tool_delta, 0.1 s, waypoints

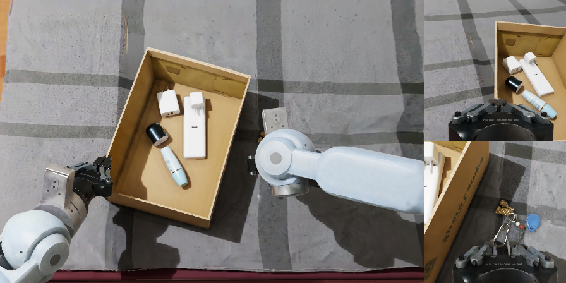R 111 1222 363, -2 97 24, 99 -1 11, 23. L -197 1127 351, 23 71 67, 96 -3 -29, 3. Camera 1234, 0 95 32, 100 0 0

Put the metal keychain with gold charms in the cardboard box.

R501498498501500500487 L500499500500500500497
